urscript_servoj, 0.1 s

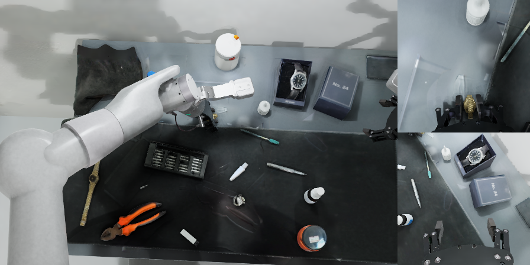R joints 52 76 -42 -79 26 29 80, 460 -391 202, 29 50 -82, 86 -50 0, 71. L joints -87 8 116 -61 -74 40 -26, 508 -30 11, 11 -33 -94, -95 -32 0, 24. Camera 142 -10 1208, 26 1 -97, 4 -100 0
servoj([0.9004, 1.3228, -0.7305, -1.3858, 0.4455, 0.5128, 1.3878]) # right
rq_move(0) # right
servoj([-1.5163, 0.1444, 2.0289, -1.0646, -1.2889, 0.6931, -0.4533]) # left
rq_move(169) # left

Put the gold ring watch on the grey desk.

servoj([-1.5302, 0.1515, 2.0255, -1.0791, -1.2922, 0.7014, -0.4546]) # left
rq_move(160) # left
